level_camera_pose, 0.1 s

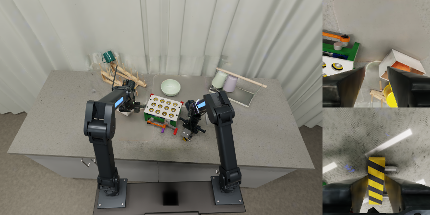R 182 1043 520, -6 99 -8, 83 1 -55, 26. L -168 876 568, 2 97 25, -100 0 7, 35. Camera 1059, 0 83 56, 100 0 0
R545761380494599492583501445026 L458719392502597525400500507035

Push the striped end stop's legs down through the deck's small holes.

R546760380494599492583501445000 L458719392502597524400500507035
